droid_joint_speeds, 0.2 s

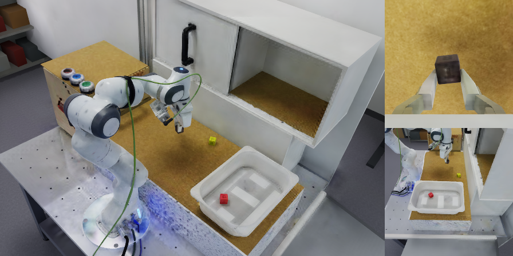R joints -1 -31 6 -148 3 116 72, 368 39 108, -1 0 -100, -39 -92 0, 33. Camera -558 -834 1202, 58 49 -65, 68 -73 6

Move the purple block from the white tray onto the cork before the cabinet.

[0.13, 0.03, 0.21, -0.14, 0.13, 0.17, 0.24, 1.00]
